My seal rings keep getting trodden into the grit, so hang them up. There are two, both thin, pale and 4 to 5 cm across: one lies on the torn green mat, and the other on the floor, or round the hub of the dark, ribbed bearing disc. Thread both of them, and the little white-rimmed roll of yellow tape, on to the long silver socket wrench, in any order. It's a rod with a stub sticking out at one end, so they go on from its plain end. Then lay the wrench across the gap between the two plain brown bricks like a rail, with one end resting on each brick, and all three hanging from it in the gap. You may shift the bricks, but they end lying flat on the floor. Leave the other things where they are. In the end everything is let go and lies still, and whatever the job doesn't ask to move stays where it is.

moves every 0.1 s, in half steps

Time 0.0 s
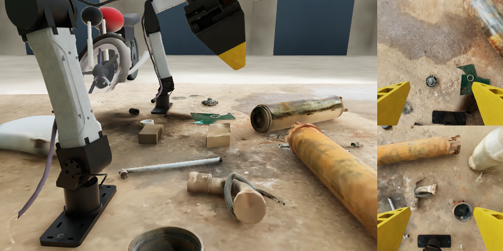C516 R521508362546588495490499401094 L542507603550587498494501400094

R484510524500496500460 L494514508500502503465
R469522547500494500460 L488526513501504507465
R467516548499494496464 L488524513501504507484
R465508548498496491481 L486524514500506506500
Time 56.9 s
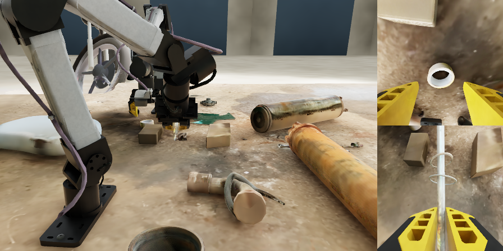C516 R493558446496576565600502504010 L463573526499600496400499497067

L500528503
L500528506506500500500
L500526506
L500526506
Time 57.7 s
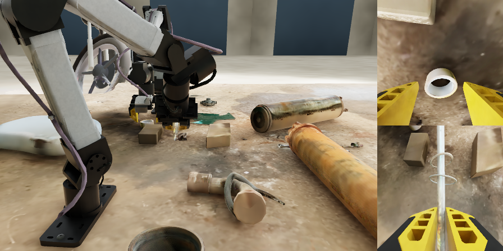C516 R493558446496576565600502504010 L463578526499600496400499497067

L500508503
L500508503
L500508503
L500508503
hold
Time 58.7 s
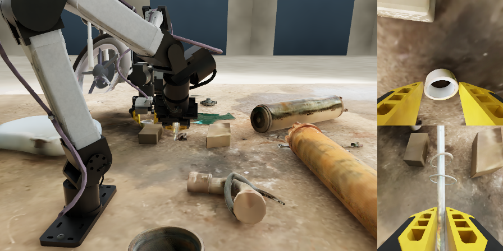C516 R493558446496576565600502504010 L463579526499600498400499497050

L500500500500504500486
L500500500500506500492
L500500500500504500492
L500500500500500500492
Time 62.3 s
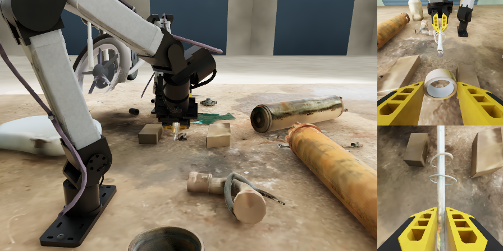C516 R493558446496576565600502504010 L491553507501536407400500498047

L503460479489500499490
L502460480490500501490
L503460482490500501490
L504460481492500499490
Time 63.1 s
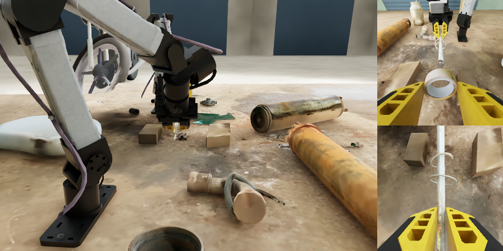C516 R493558446496576565600502504010 L492549504501532405400499498047

L499492498
L500494500
L500494500
L500494500
L500496500
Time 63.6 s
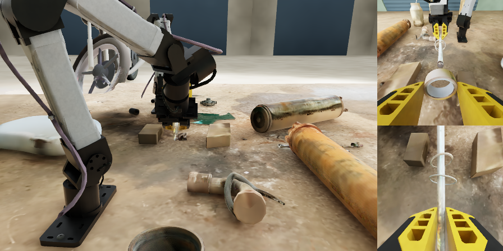C516 R493558446496576565600502504010 L492549504501531405400500498047

hold
hold
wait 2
L501500492
L500500482
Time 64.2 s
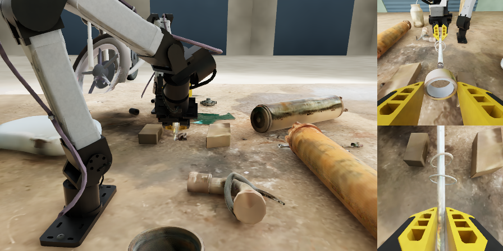C516 R493558446496576565600502504010 L492547504501530405400500499047

L501504467
L502516459
L503522461507498502490
L504522465507496502490
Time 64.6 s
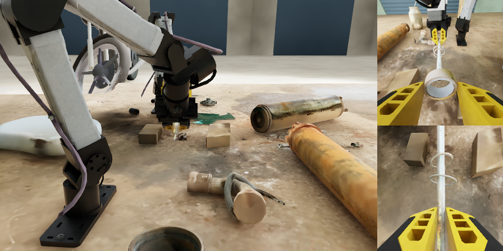C516 R493558446496576565600502504010 L491547497500530404400501500047

L506518466506496500490
L507520468504496502490
L506522466504496502490
L504522468505498503490
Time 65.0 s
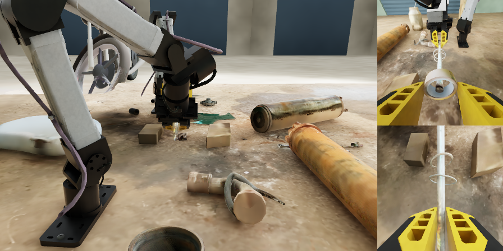C516 R493558446496576565600502504010 L492547492501529404400501499047

L504524465513498502490
L505522462518498503490
L504520455523498502490
L505520456524498501490
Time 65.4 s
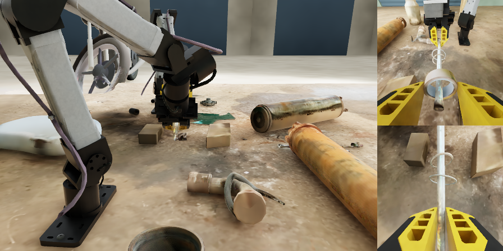C516 R493558446496576565600503504010 L492549485500538407400499499047

L506520461521498498490
L505518475514498498490
L505518478513498497490
L503518479513498497490
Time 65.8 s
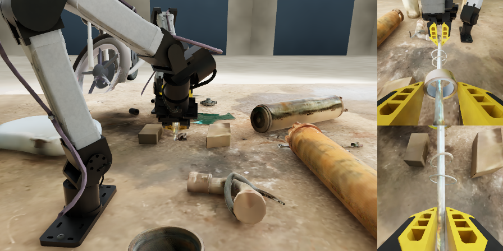C516 R493558446496576565600503504010 L492549481501544410400498499047

L505518478513500497490
L504518481513500497490
L504518481512500498490
L503516479512500498490
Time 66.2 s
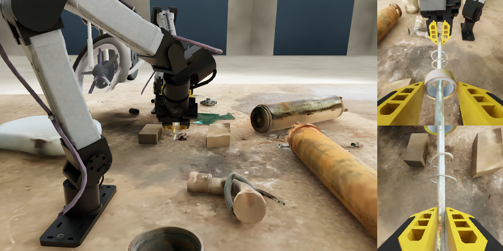C516 R493558446495576565600503504010 L492550478501549413400498498047

L503516482512500498490
L502516487509500498490
L502516493506500498490
L502514496
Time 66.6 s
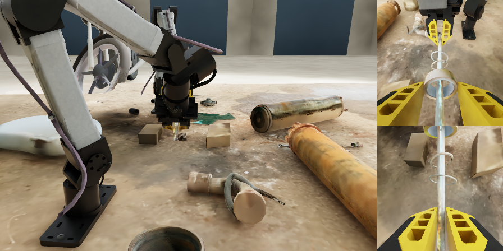C516 R493558446495576565600503504010 L492550476501551414400498498047

L502514496
L502514496
L502514496
L500514497
L500512500
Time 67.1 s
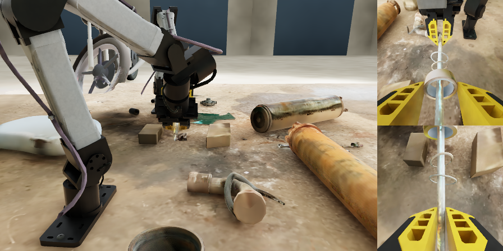C516 R494558445496576564600502503010 L492551475501552414400499498047

L500510503
L500508503
L500508503
L501506502
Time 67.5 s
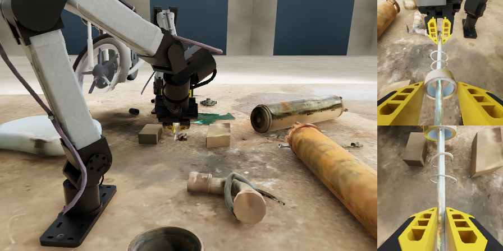C516 R494558445496576564600502503010 L492551475501552415400500498047

L501504502
hold
hold
hold
L500496503500500500520
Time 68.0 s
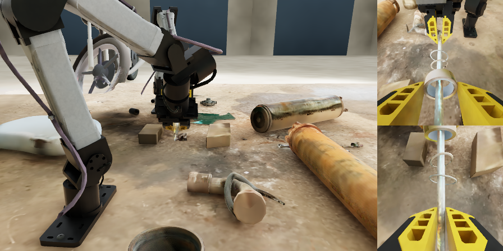C516 R494558445496576564600502503010 L492552475501553415400499498047

L500492506500500500520
L500478513500500500513
L500464518
L500438534500500497500
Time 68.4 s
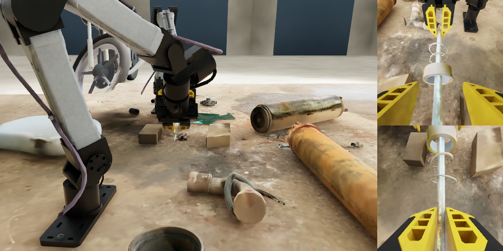C516 R494558445496576564600502503010 L492554478500558419400498498066

L502412548500500497500
L503414537
R495498512500510500491 L509416542496500495500
R492500525498520501491 L513434559506500498500
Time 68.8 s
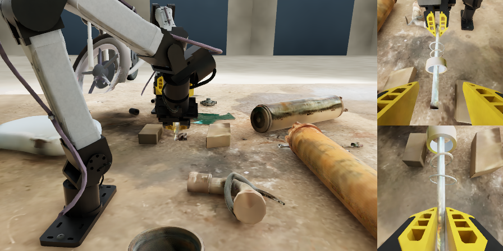C516 R494558446497576564600502503010 L491546485500561421400499499066

R492502528497526500491 L514440566507500499500
R489506525494534502491 L513432565503502497500
R492506522494540502491 L510436570503502497500
R497504521496542501491 L510444570503502497500
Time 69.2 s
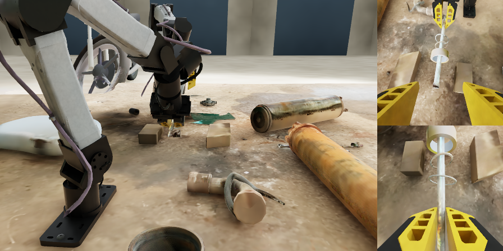C516 R491558453504577564600502492010 L492540500501572430400499498066

R501504520496546501491 L512450571503502497500
R504504520494548500491 L515456574506504498500
R507502520496546498491 L514460572506504498500
R511504519495548497491 L514462572506504498500
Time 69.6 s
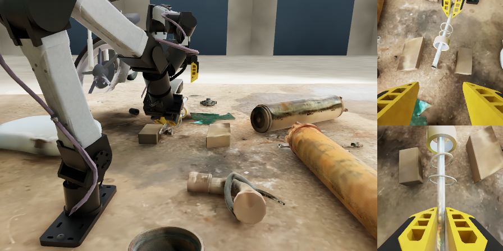C516 R488558458512578561597504476010 L495537514501578438400498497066

R515504524496550495491 L513466575506504498500
R518502524495548494491 L515470571506504498500
R521494534496554493491 L509472542
R523482546499560490491 L503474513493506498500
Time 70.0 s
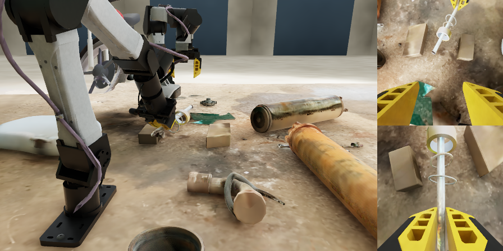C516 R485562462520582554592504460010 L497535524501582443400499497066

R525472555502564487491 L498480501492506499500
R525472552504568486491 L498484501493502501500
R527476548504570486491 L497486503493502501500
R527476548503572485491 L500486503493500501500
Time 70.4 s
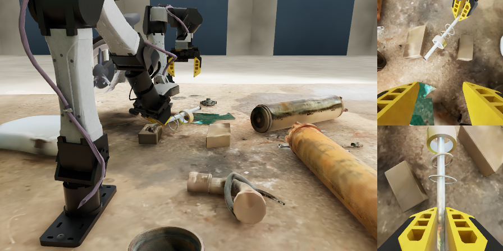C516 R482563471531584544580503439010 L497534524500582442400499499066

R527474548504572483491 L500488503
R527470551506570482491 L498492501
R527468551507570481491
R528468552509570479491
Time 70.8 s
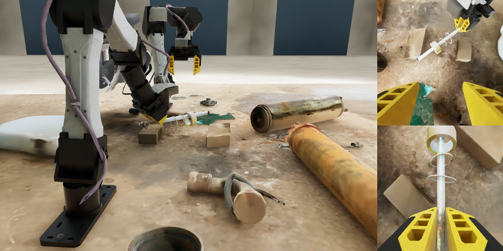C516 R480564479540587530561499420010 L497533524500580441400499499066

R527472553509568477491
R525474552511568475491
R524480550509566474491
R524484547511566473491
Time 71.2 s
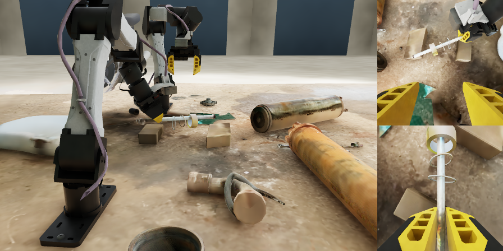C516 R479565486545588516539496408010 L497533524500580440400499499066

R528500536512558471491
R531512524511548470491
R532512510507538471491
R532508504505524472491
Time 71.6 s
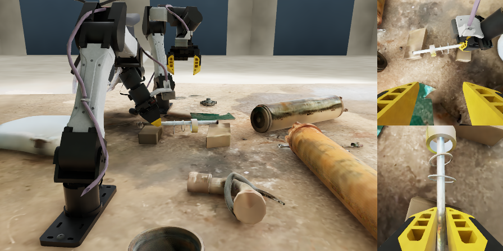C516 R478570491549587507516498401010 L497533524500580440400499499066

R531508497503516476491
R530510493498512479491
R529516488496508480491
R529520488495508481491
